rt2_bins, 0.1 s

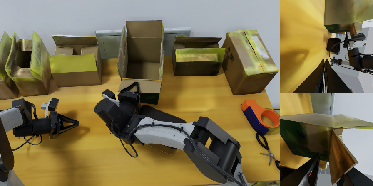R 413 12 157, 92 -33 -19, 22 5 97, 36. L 322 242 82, 22 -90 -37, 3 -37 93, 5. Camera -48 22 880, 52 -3 -85, -5 -100 0

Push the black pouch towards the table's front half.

0 121 129 130 128 128 131 160 128 128 128 128 128 128 243
